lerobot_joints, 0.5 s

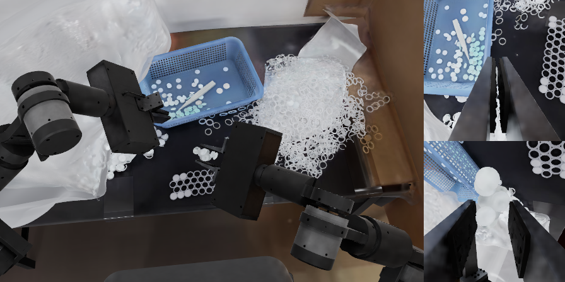R joints 124 -96 29 112 7 -85 -5, 387 -27 135, 56 55 -62, -83 37 -42, 24. L joints -134 -95 141 -98 -34 91 10, 472 55 153, 27 -50 -83, -95 -26 -15, 1. Camera 66 -6 868, 43 -4 -90, -10 -100 0
{"right_j1.pos": 124.0, "right_j2.pos": -96.1, "right_j3.pos": 29.2, "right_j4.pos": 112.0, "right_j5.pos": 7.0, "right_j6.pos": -84.9, "right_j7.pos": -4.9, "right_grip.pos": 28, "left_j1.pos": -133.7, "left_j2.pos": -95.0, "left_j3.pos": 141.4, "left_j4.pos": -97.7, "left_j5.pos": -33.9, "left_j6.pos": 90.7, "left_j7.pos": 10.4, "left_grip.pos": 2}

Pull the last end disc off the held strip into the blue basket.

{"right_j1.pos": 149.7, "right_j2.pos": -95.8, "right_j3.pos": 28.9, "right_j4.pos": 100.9, "right_j5.pos": 32.1, "right_j6.pos": -107.0, "right_j7.pos": -28.7, "right_grip.pos": 0, "left_j1.pos": -135.3, "left_j2.pos": -105.1, "left_j3.pos": 151.5, "left_j4.pos": -69.4, "left_j5.pos": -16.5, "left_j6.pos": 71.7, "left_j7.pos": 11.9, "left_grip.pos": 0}
